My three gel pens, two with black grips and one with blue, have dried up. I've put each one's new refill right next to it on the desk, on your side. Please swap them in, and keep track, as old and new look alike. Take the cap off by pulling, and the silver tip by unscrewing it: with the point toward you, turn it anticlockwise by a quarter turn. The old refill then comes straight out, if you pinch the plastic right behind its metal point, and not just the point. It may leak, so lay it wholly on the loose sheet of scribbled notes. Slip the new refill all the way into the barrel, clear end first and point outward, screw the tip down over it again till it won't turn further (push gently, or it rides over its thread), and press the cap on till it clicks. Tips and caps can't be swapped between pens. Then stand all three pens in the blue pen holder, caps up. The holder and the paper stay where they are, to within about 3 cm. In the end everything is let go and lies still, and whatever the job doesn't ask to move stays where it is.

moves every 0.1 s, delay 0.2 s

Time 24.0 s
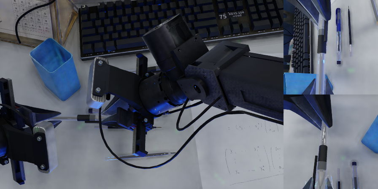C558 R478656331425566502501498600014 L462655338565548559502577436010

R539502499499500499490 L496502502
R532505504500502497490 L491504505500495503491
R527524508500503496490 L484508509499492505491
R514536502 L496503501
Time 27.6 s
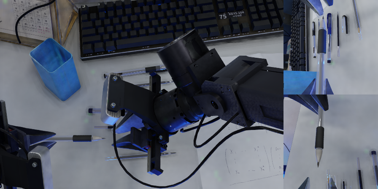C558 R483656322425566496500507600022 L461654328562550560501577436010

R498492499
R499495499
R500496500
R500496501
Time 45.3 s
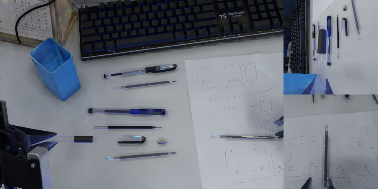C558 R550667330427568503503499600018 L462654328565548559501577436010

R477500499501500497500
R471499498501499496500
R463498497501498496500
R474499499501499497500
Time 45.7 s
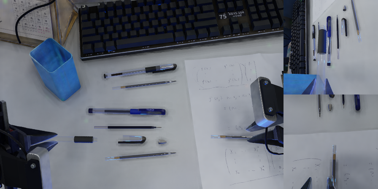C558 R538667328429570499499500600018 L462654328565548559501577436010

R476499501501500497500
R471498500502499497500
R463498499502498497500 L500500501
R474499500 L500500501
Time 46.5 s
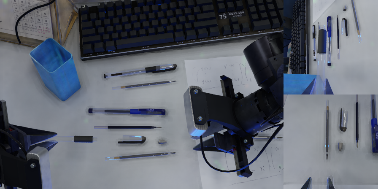C558 R515667324434575494492500600018 L462654328565548559500577436010

R479504504
R482506505501501499500
R483507504
R485505504
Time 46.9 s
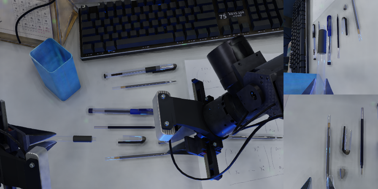C558 R505668323435576493490501600018 L462654328565548559501577436010

R488504505
R490502506
R492502505
R492501505
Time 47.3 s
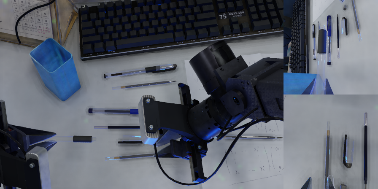C558 R500671323436576492490501599018 L462654328565548559501577436010

R491502504
R491502504
R494501504
R497499505
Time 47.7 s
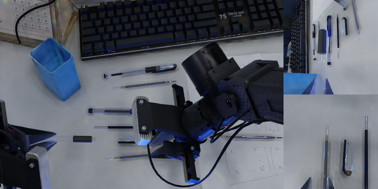C558 R497672323436576492490501599018 L462654328565548559501577436010

R498498506
R499498505
R499499505
R499499504
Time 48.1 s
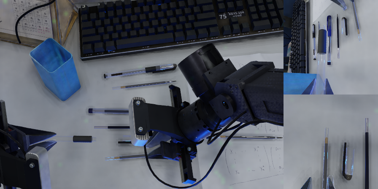C558 R496672323436576493490501599018 L462654328565548559501577436010

R499499503
R499499502
hold
hold
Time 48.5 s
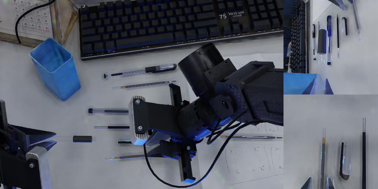C558 R496672324436577494491500600018 L462654328565548559501577436010

hold
R499506500501500499500
R498512500
R499516499
R501516498
R501510499
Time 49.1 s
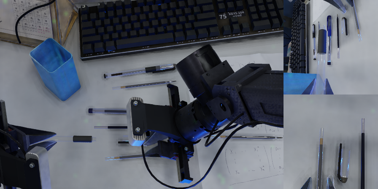C558 R495674325436577495491498600018 L462654328565548559501577436010

R501506500
R501503499
R501503499
R501502499
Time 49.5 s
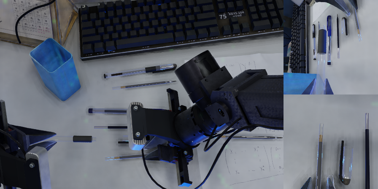C558 R495677325436577495491498600018 L462654328565548559501577436010

R501502499
R501502499
R501502499
R501501499499500500482
R501501500500500500482
R501501499500500500494
hold
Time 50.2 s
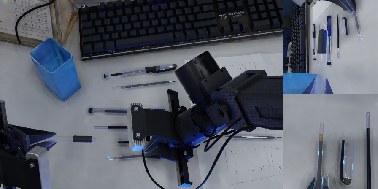C558 R495677324437577495491499600005 L462654328565548559501577436010

hold
hold
R503485498
R504468498499501499498
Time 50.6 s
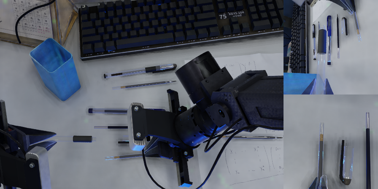C558 R495677324436577495491498600003 L462654328565548559501577436010

R508456496500504500498
R512452495501506501498
R516456493500508501498
R517458492500508501498
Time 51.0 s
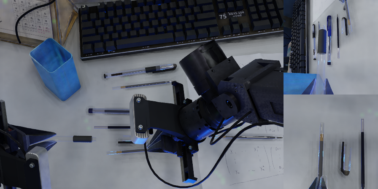C558 R498665322437578497494499600003 L462654328565548559501577436010

R507474496500505500498
R497489499
R493498501
R491497501
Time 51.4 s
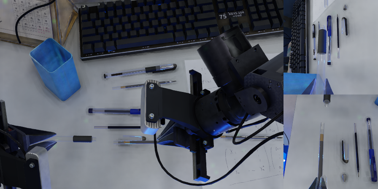C558 R502655320437578502501499600003 L462654328565548559501577436010

R489496502
R490496503
R492496503
R495495504
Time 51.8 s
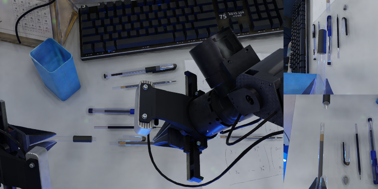C558 R500655320438578501501500600003 L462654328565548559501577436010

R496495503
R497495503
R497496503
R497496503
R497496502
R498497501
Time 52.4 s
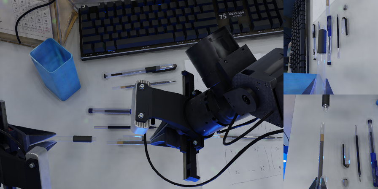C558 R499655320438578501502499600003 L462654328565548559501577436010

R499498500
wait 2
R497500500
R495500501
R493501501
R494501500
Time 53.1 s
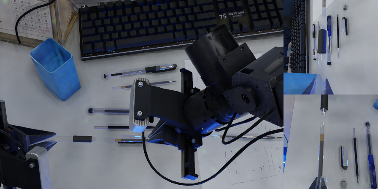C558 R498654321437578502501499600003 L462654328565548559501577436010

R495501500
R496501500
R497502501
R498502501
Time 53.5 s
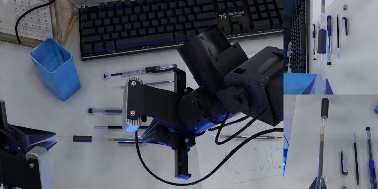C558 R495654321436577502501499600003 L462654328565548559501577436010

R499502501
R499502501
R499502501
R500502501
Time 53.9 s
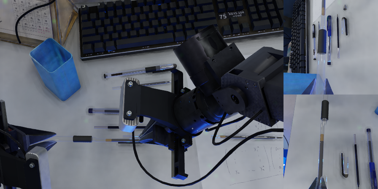C558 R494654321437577501501499600003 L462654328565548559501577436010

hold
R501502501
R501502501
hold
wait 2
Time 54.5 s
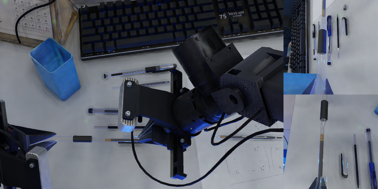C558 R494655321437577502501499600003 L462654328565548559501577436010

hold
R499500500
R499500500
R498499500
R497499501
R497499500
R498500500
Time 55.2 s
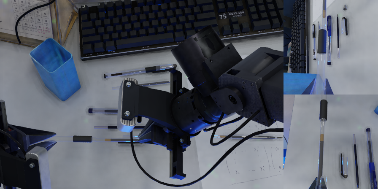C558 R494655321437578502501499600003 L462654328565548559501577436010

R497499500
R495500500
R496500500
hold
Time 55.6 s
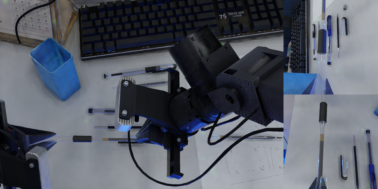C558 R493655321437578502501499600003 L462654328565548559501577436010

hold
hold
R488500500
R476500499
R470500499
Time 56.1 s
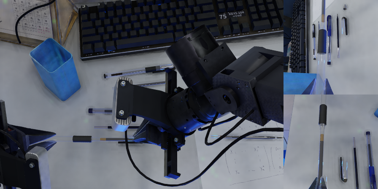C558 R492655321437578502501499600003 L461654328565548559501577436010

R469499500
R479500500
R489500500
R497500500
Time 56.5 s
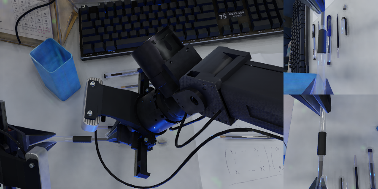C558 R481655322437578502501498600003 L462654328565548559501577436010

hold
R501500499499500500515
R501500499499500500515
R500500499499500500511
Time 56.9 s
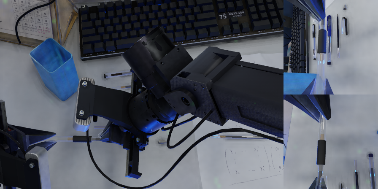C558 R479655322437578502501499600005 L462654328565548559501577436010

hold
hold
hold
hold
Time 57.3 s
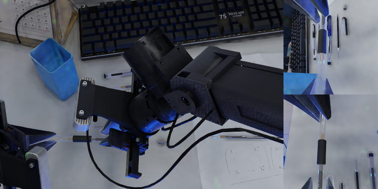C558 R479655322437578502502499600017 L462654328565548559501577436010

R510501500500500504500
R521502500500500508500
R526500500501499511500
R526496503503499512500
R516495502503499509500
R507495500503499506500
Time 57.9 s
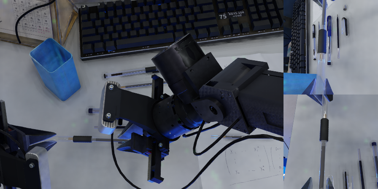C558 R487657321431573501503502600017 L462654328565548559501577436010

R501496500502499504500
R500497501
R499497501502499501483
R500498500501499501483
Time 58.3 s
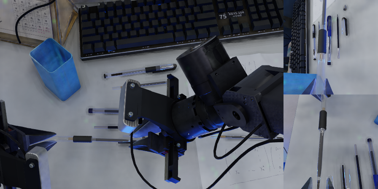C558 R491656321427568502503501600017 L462654328565548559501577436010

R500498500501499501494
R500498500
R500498499
R500498499
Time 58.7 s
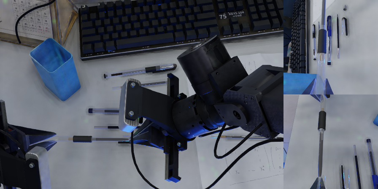C558 R491656321427568502503500600001 L462654328565548559501577436010

R485497499
R469497499
R471498499
R478500500
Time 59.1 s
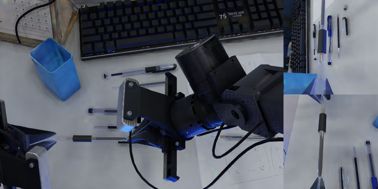C558 R488656321426568502502499600001 L462654328565548559501577436010

R480500501
R484500501
R491500501
R496501501500501499518
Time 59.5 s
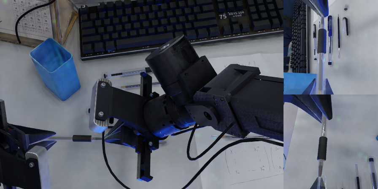C558 R480655321426567501501499600001 L462654328565548559501577436010

R497500500500501499518
R498501500500501499513
R499503501
R500503502
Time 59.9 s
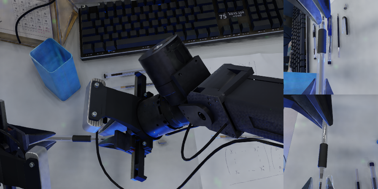C558 R478655321426567501500498600017 L461654328564548559501577436010

R500502502
R500502501
R515504502
R530505503
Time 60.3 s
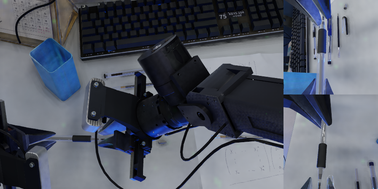C558 R478655322426567502501498600018 L461654328564548559501577436010

R537504503500500501500
R533508509501500504500
R527517511501499505500
R522521511501498504500
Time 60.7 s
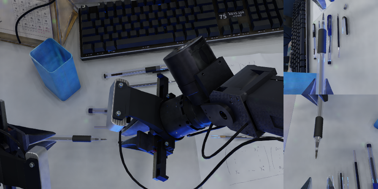C558 R488658323427568503504500600018 L461654328564548559501577436010

R515516509501498503500
R513513507501498503500
R511511506501498504500
R511512505500498503500
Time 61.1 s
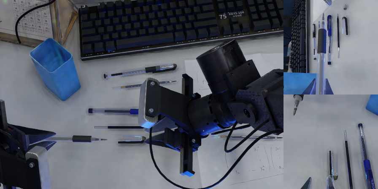C558 R497665327425566503504500600018 L461654328565548559501577436010

R510510505501498503500
R508508503
R506506502
R505505501
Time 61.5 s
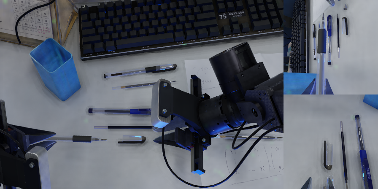C558 R501669330423564503504499600018 L462654328565548559501577436010

R505505501
R505505501
R505505500499499502500
R504503500
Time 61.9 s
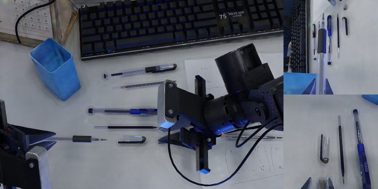C558 R502671331423564503503499600018 L462654328565548559501577436010

R502501499
hold
hold
R500500498
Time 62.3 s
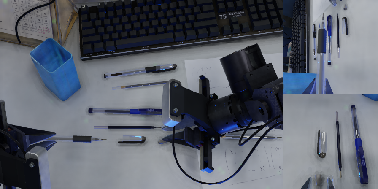C558 R504672332423563503504500600018 L462654328565548559501577436010

R500500498
hold
hold
hold
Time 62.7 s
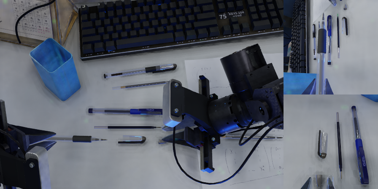C558 R504672331422562502503500600018 L462654328565548559501577436010

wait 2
R498509499501501500500
R495518498
R496516499
R497507501
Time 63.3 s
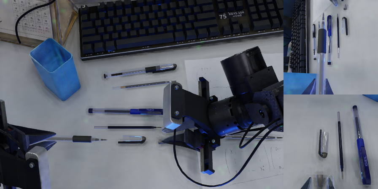C558 R503674331421562502502499600018 L462654328565548559501577436010

R499501503
R500501502
hold
hold
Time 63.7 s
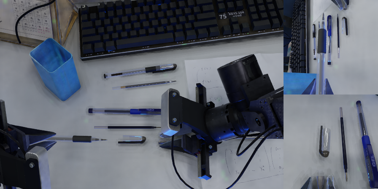C558 R503677330421561503502498600018 L462654328565548559501577436010

R500502501500502499482
R500501500500502499482
R500500500500501500494
R500500500500500499494
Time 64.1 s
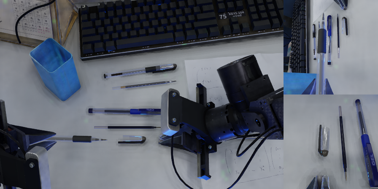C558 R503677331421562504503498600007 L462654328565548559501577436010

R500501500500500499494
R498483498
R496465495500500498494
R485454488500499497494
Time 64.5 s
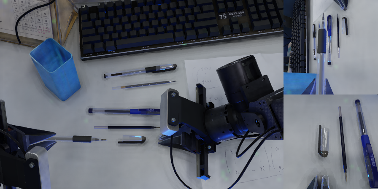C558 R503677330422562504504499600007 L462654328565548559501577436010

R477457482500499496494
R474463476499499494494
R475464477498500493494
R480476487499500496494
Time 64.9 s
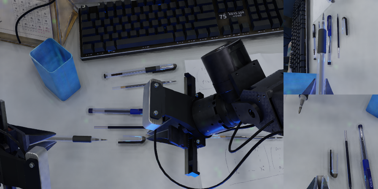C558 R496662325425566503502497600007 L462654328565548559501577436010

R487490495
R493500500
R492500503
R491498503
